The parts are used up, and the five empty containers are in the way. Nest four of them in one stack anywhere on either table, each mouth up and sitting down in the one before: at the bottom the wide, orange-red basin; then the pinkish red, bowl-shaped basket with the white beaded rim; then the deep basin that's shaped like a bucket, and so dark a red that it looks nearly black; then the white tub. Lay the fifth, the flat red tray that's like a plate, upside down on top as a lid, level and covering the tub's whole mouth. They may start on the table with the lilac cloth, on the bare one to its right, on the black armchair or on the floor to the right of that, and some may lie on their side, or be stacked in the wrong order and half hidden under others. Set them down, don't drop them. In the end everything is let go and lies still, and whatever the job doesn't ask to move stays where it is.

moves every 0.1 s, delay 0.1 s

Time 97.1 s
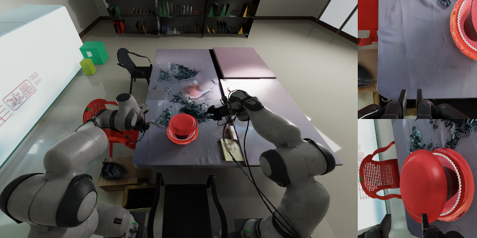C549 R549702432424561523559579483045e600621305 L440705398506599515600493500018e416608273

R501501503
R501501502
hold
hold
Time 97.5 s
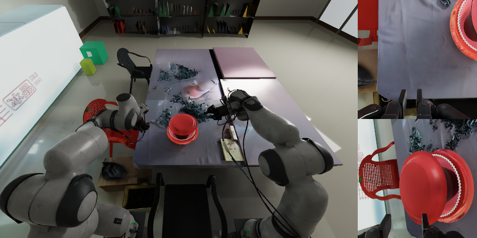C549 R549703433424561523559579484045e600622306 L440705398506599515600493500018e416608273

hold
hold
R500499499500500500540 L500500500500500500540
R500499499500500500540 L500500500500500500540
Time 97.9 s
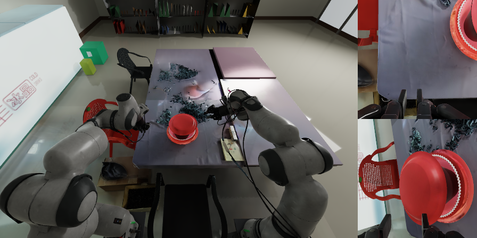C549 R549703433424561523559579484046e600622306 L440705398506599515600493500019e416608273

R500499499500500500540 L500500500500500500540
R500500499500500500532 L500500500500500500540
R500500499500500500522 L500500500500500500540
R500500499500500500513 L500500500500500500540
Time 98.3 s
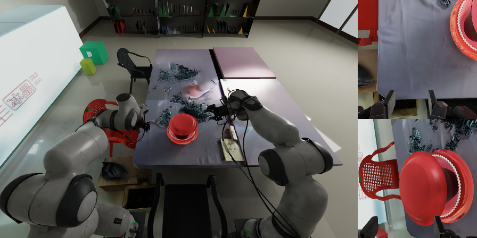C549 R549703433424561523559579484081e600622306 L440705398506599515600493500054e416608273

L500500500500500500530
L500500500500500500521
L500500500500500500511
hold
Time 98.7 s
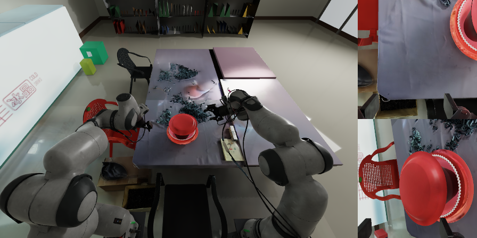C549 R549703433424561523559579484089e600622306 L440705398506599515600493500089e416608273

hold
hold
hold
hold
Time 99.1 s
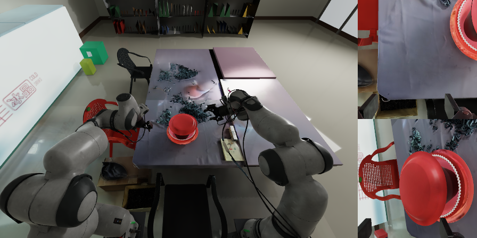C549 R549703433424561523559579484089e600622306 L440705398506599515600493500089e416608273

hold
hold
hold
hold
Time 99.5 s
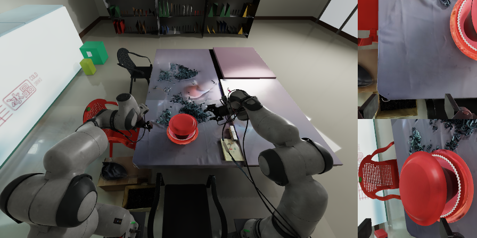C549 R549703433424561523559579484089e600622306 L440705398506599515600493500089e416608273

hold
hold
hold
hold
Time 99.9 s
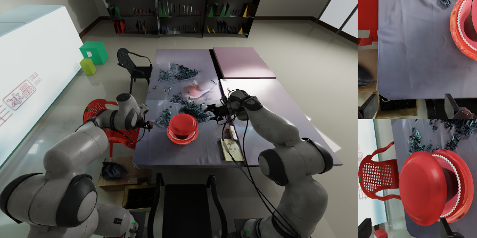C549 R549703433424561523559579484089e600622306 L440705398506599515600493500089e416608273

done
